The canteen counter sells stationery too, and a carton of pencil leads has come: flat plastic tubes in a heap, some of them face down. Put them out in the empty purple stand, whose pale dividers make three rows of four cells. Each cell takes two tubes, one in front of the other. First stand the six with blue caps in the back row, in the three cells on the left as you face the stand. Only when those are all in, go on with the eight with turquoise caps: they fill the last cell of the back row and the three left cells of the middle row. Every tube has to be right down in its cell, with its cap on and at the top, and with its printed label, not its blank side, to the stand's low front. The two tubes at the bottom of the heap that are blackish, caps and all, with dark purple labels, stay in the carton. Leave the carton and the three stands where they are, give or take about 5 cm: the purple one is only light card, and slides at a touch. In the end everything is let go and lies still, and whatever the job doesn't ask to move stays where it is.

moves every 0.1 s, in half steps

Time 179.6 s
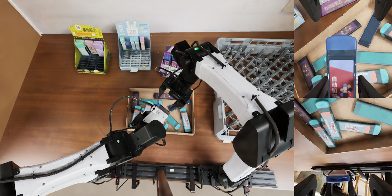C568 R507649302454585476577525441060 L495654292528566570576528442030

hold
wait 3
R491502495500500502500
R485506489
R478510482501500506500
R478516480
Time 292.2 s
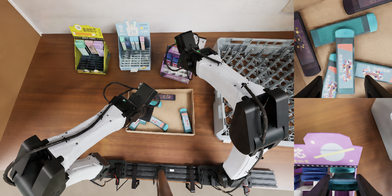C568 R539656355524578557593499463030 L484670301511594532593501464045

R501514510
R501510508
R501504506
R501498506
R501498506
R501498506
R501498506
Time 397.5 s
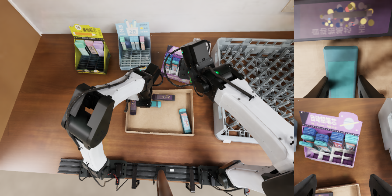C568 R533635334505573569599506487060 L484685314500600500510500599030

R492490457500438504500 L512442505
R490488457500438504500 L516428499
R488486457501436506500 L526414500501502488490
R484486455503436506500 L532408501500504476490
R482486455503434508500 L546414496497506464490
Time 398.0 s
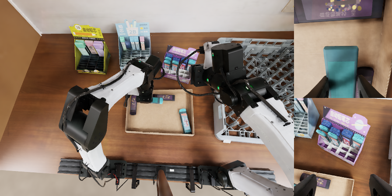C568 R537627326481568571598510518060 L487674314504600497511503599030

R480486454503434508500 L553420487492510457490
R480486452503432508500 L559428483488510453490
R477484450505432510500 L566430480485512449490
R477480450507430511500 L572426477485512447504
R477472450509430511500 L574424477483512447500
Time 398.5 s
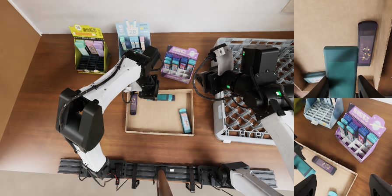C568 R539624318456566561587513548060 L498663313530594487518508598030

R478462452511430513500 L572424477483512447490
R476444456520430516500 L572426479483512447490
R476436462524430518500 L572432477481512447490
R479442464522432518500 L572436477479512448490
R479454472522432518500 L570438476477512448490
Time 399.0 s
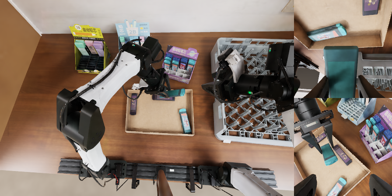C568 R539617307434561543564517575060 L511650311556579476528509596030

R480462480524434520500 L570438474475512448490
R481468494524450518500 L550452477480510462490
R478480504523466514500 L548454478483510465490
R478492506517480512500 L546456480483510467490
R478502504507488511500 L547456482485508467490
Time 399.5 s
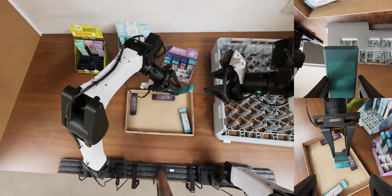C568 R538614305424555534546510588060 L519642309571562467534510593030

R482508500501492512500 L536466481486506475490
R484506495497492512500 L532470479486506479490
R483500493495492512500 L533472483488506481490
R483498493497492512500 L533476483490506481490
R483498493497492512500 L531478483490506483490
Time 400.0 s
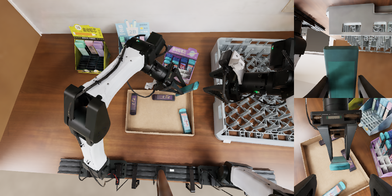C568 R538615306423554534546510588060 L523638308577552463538510592030

R483498493497492512500 L529478483490506483490
R486500495497494510500 L527480486489506485490
R490500497497496506500 L527478488491506485490
R494502499496498504500 L525480488491504487490
R498504502 L519484486493504491490
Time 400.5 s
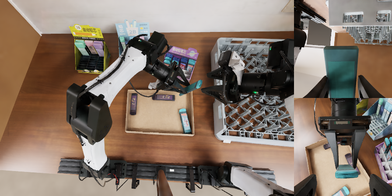C568 R536614305420551532543511590060 L526635308579546460540510591030

R500506502 L515490487493504493490
R500506502 L513492487493502495490
R502506502 L513492489494502497490
R502506502 L511494487494502497490
R502504502 L509496489494502497490
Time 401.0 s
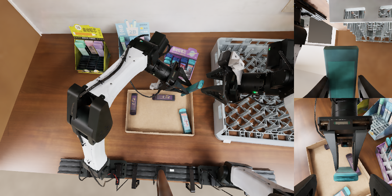C568 R536615305419551531542513590060 L527634307580544459541510591030

L505498493
L502500496
hold
hold
L500504498
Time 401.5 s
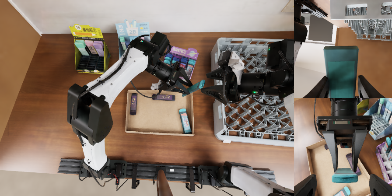C568 R536615305420551531542513590060 L528634306580542458541511590030

L500504498
L498504498
L498504498
L498504500
L498504500
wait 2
R496508502502498500500
R490514503
R490514503502496502500
R490512501
R490510501
R488514501500498500500
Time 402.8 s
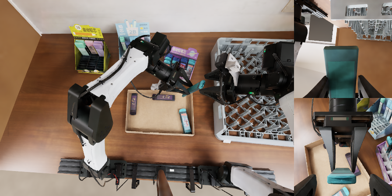C568 R535618306419551530541512590060 L528634306580542458541511590030

R488514499
R490508501
R494502501
R494494501502500500500
R494494501
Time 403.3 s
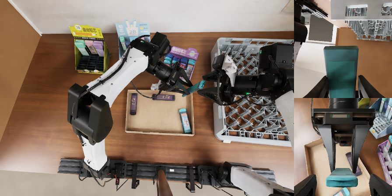C568 R534620306419551530541513590060 L528634306580542458541511590030

R496494500
R496494500
R496494500
R496494500
R496494500
R498496500
R498496498
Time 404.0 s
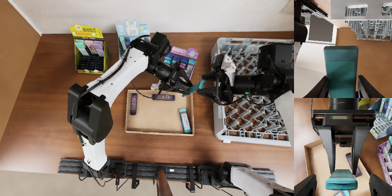C568 R534620306419551530541512590060 L528634306580542458541511590030

R500496498
R500496498
R500496498
hold
R500496498
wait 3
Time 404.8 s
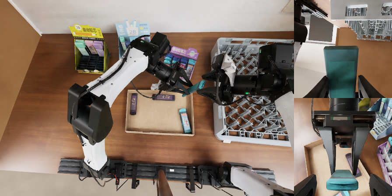C568 R534619306419551530541512590060 L528634306580542458541511590030

hold
hold
R500500500500500500461
R500500500500500500461
R500500500500500500482
R500500500502500500492
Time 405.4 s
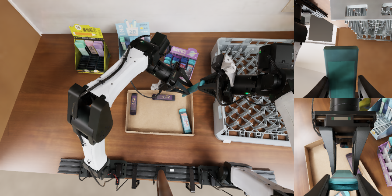C568 R534619306419551530541512590030 L528634306580542458541511590030

R500500500502500500492
R500500500500500500492
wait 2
L500500500500500502525
L500500500500500502525
L500500500500500500515
hold
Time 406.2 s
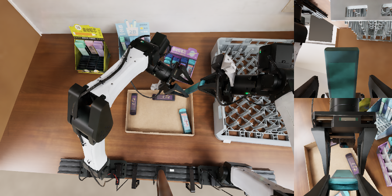C568 R534619306419551530541512590030 L528634306580543458541511590054

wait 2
R512494499 L489494507
R522486500500500502490 L477490514504500498500
R531482509502510500490 L466488519512502497490
R536474525506518495490 L458482526522504494490
R527492532498530496490 L459486518537510493495
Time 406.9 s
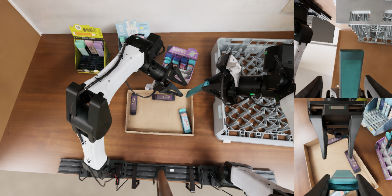C568 R537619307421552533546512588030 L522635307579544457542512590045

R519508534491540495490 L465494509547516492500
R513520535482548496490 L470496503553520489500
R509534537472552499490 L468494499555522489500
R508534545472554499490 L467490495559524489500
R508536545474556498490 L467484495561526488500
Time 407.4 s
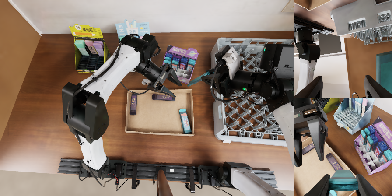C568 R539620316435556552567511573030 L517638307576552460553487583045

R504532544476558496490 L467484495561526488500
R502530544478558496490 L465488495559528489500
R498528542478560496490 L463492495557528491500
R498532542479562494490 L463492495559530491500
R492534543479564494490 L463492493560530493500
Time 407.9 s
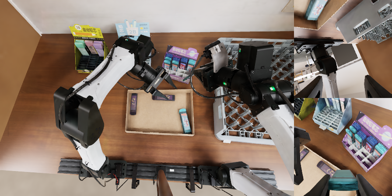C568 R533623322453562563585514550030 L511640306572559463565462565045

R492538547479566492490 L461492493560532493500
R490534549481568492490 L461494495558534493500
R491518553487568491490 L462496497558534493500
R489502555491568491490 L462496497558536495500
R489500553493568491490 L461496495558536495500
